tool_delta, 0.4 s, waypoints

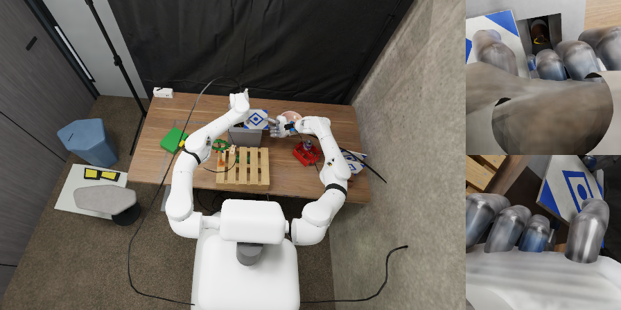R 193 1171 854, -96 0 27, 0 -100 0, 37, tips -49 -146 219, -51 -202 220, -19 -163 136, 2 -167 131, 22 -172 125. L 72 1146 849, 21 91 -36, -46 42 78, 48, tips -46 135 216, -48 204 219, -11 152 137, 10 155 132, 31 158 127. Camera 1379, 0 88 48, 100 -1 0

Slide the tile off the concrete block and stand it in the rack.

R500500500500500500463t506485495i507513496 L500500500500500500501i500501500
